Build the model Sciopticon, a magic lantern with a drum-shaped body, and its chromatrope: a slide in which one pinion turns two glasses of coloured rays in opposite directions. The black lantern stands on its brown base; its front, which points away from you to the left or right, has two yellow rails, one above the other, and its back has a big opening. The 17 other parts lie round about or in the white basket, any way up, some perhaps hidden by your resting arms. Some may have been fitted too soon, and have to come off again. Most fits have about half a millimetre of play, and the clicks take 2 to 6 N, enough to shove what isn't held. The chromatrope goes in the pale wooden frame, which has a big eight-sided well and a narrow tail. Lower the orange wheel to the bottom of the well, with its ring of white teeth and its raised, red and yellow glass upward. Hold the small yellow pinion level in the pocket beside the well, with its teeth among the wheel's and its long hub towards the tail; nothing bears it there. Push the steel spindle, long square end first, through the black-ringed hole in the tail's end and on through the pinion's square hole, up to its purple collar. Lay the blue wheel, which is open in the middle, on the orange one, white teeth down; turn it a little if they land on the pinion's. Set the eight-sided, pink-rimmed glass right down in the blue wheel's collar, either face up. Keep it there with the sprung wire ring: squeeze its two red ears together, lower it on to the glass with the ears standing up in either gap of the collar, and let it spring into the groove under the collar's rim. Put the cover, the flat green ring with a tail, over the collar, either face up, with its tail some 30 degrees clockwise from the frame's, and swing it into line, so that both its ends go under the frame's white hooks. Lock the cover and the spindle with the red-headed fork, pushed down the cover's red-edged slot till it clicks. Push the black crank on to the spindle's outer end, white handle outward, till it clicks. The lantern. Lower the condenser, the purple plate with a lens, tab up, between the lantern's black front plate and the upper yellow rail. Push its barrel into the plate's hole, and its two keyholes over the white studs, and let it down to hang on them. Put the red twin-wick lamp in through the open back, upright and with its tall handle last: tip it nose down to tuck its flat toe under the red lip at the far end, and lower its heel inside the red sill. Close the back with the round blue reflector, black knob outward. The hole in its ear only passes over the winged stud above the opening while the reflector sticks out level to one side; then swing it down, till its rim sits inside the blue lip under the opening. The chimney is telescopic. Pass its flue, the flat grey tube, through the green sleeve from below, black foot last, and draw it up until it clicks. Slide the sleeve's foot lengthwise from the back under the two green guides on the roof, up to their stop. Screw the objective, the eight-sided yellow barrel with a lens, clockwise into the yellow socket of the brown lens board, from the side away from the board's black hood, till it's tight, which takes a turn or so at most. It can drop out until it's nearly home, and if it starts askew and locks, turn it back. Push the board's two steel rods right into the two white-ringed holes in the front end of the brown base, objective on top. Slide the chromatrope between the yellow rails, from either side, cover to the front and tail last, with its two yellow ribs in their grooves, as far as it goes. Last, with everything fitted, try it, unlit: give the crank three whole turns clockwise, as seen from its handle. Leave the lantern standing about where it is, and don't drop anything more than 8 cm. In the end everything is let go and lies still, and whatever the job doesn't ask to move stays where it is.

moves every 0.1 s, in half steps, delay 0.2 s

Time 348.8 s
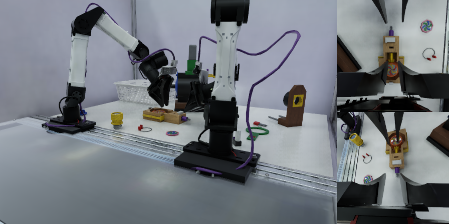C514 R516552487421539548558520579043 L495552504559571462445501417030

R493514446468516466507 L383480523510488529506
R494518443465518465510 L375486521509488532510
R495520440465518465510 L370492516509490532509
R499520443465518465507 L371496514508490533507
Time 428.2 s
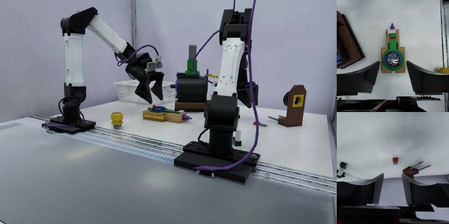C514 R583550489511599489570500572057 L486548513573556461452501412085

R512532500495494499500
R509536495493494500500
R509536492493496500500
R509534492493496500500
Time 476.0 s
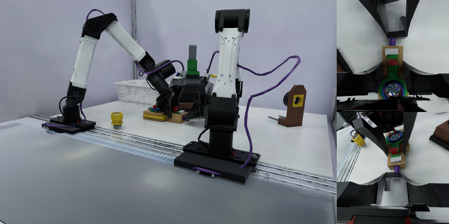C514 R517561491413522544549526583046 L505563502563571467452502413056

R482486501512492500490
R491492501507496500490 L501500497499500498523
R498498501502498499490 L502500499499500498523
R498498501502498499519 L496474500499500498522
R500498500502500499519 L489444497494500501500
R519482489504498500518 L484418496492500502500
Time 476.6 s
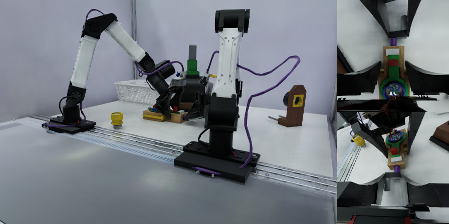C514 R517561491413522543548526584046 L505563503563571468451505413077

R538468473505496501500 L481396495492500502500
R551458468505498501500 L468396484496498509500
R555452460505500501500 L446410472500494519500
R539460452 L432434464499492526500
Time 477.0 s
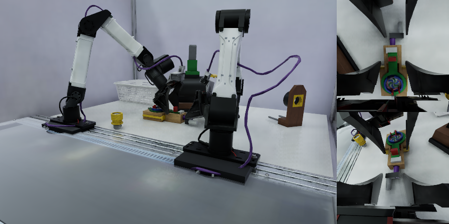C514 R520559492412522543547523585064 L504555502563571469450506414078

R532468460499504503500 L419450453502492534500
R536474474498514504500 L414458444502490538500
R542482484497522502500 L409462445503488540500
R548482495498528501500 L403462446504486542500
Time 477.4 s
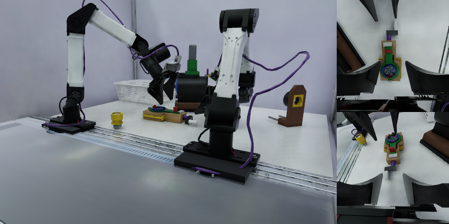C514 R527555490413521545548520585064 L498547500560576473451509414078

R553482503499532498500 L399464448506484541500
R556486511500534496500 L401468451506482541500
R562488514499538494500 L399472451508480542500
R565492515498542492500 L396476450509480543500
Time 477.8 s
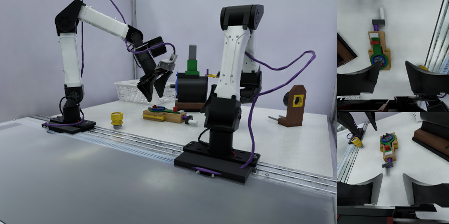C514 R535553489419520555559522578064 L485543492546587481450507414078

R566494517498542492500 L398478453508480542500
R569494518498544489500 L394482454508478542500
R571494518498546489500 L392484455511478542500
R569492515498546489500 L395486456510478541500
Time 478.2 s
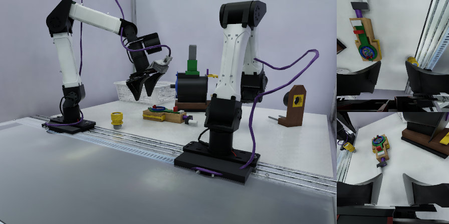C514 R541553490428521566569522569064 L475541485534593488451507413078

R573490513498548489500 L390496456512478544500
R575490513500550488500 L387504458512476544500
R569490510500548488500 L393508464513476541500
R575492509500552488500 L412532478509478534500
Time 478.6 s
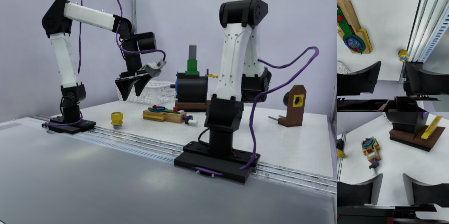C514 R549553493442523578581522554064 L462540478519598497452506412078

R581488508500558488500 L432554491506478526500
R592488506500564488495 L453544500502480520500
R597486503502568487495 L471524498500484512500
R598484500502570487500 L488504495499486505500
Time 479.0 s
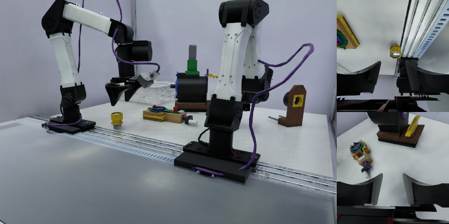C514 R556553494459526587591521536063 L452546474506600502454505411078

R597482498502572487500 L487500494500488507500
R599480495502572487500 L483500494499488510500
R597478491504574486500 L479500496499490510500
R595480488502572485500 L480500498499490510500
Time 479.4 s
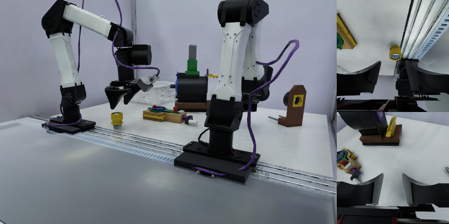C514 R566553495484529594598519511059 L452547474507600503456506410078

R592480483504572486500 L480500498499494510500
R590476479504572486500 L483500499501496509500
R586474477504572486500 L487500498500500507500
R585474471504574486500 L495500499
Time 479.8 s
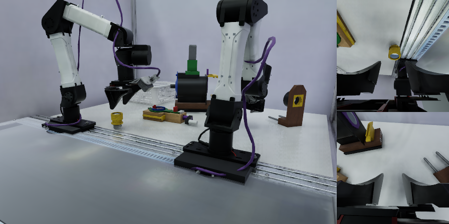C514 R577553494512531594597516483059 L451547474506600503460505408078

R584472469504574484500
R584474462505574485500
R581474457505574485500 L503498498
R580474450504576486500 L503498498
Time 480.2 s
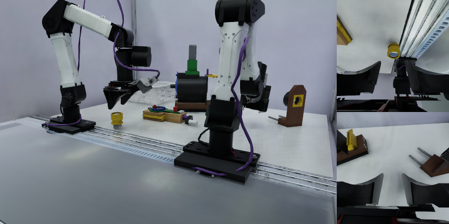C514 R585553493537532587590512457059 L450548474502600504461504408078

R578474447504576486500 L503498498
R576474443504576486500 L504498500
R575474442504576486500 L504498500
R574474440504576486500 L504498500
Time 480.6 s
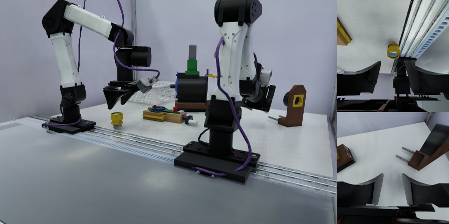C514 R591553490558531576577509437059 L450548474502600503461504408078

R567478437502576487500 L504498500
R563488430498574489500 L504498500
R557494427497570490500 L504498500
R546496436498558492500 L504498500
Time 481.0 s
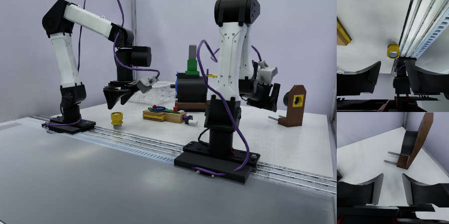C514 R600550485579526555555507417059 L450548474502600503460504408078

R539502449499542494500 L504498500
R536504462499530494500 L504498500
R537504471497524495500
R536500479499520494500
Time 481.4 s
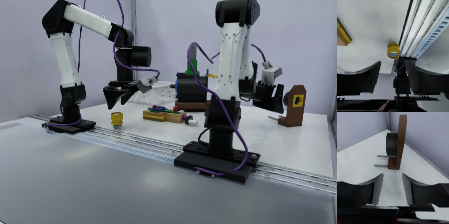C514 R604551480589526538538505408059 L450548474502600503460504408078

R539492479502520492500
R540490477502520492500
R538492478502520492500
R534488480502518492500
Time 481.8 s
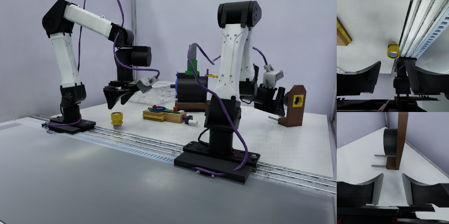C514 R607554481589527536536504407059 L450548474502600503460504408078

R530484480504516491500
R524482479504516491500
R522482478504516491500
R520482479502514492500
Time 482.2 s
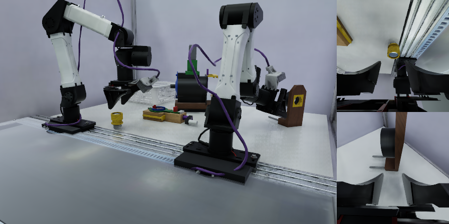C514 R609555481590527535535504406059 L450547474503600503460504408078

R519484477500514493500
R517486478500514493500
R513488483501512495500
R507492489500508496500
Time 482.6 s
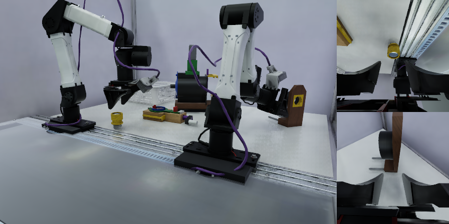C514 R610554480591526534534505406059 L450547474503600503460504408078

R503496494
hold
hold
hold
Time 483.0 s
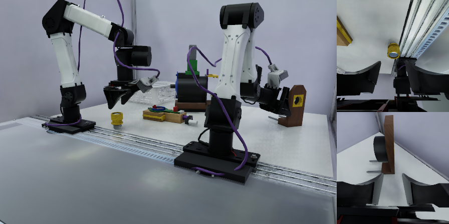C514 R611552478593523529528505404059 L450547474503600503460504408078

hold
R511508507498498501493 L497514499500508500500
R526516512497498502493 L497530499498516501500
R535522516497496502493 L496540500498518501500
R534524517497494502500 L493550500498516501500
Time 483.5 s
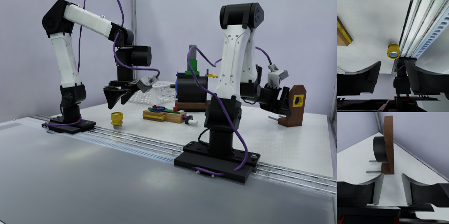C514 R612552478593523528528504404057 L450547474503600503460504408078

R525520518499492503500 L488550500499512503500
R514512520501492502500 L490538499499508503500
R511508522503492501500 L492534498498506501500
R509508520503492501500 L492532498
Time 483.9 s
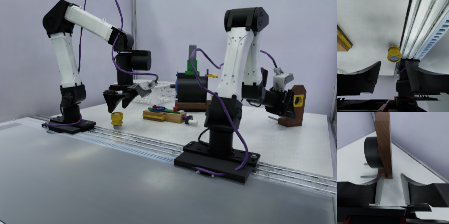C514 R618556478594524526526502403051 L450552474503600502454504411078

R512510516501492502500 L487536498
R514512515501494502500 L486534499
R514510515501494502500 L486536499
R510510517501494502500 L487532501
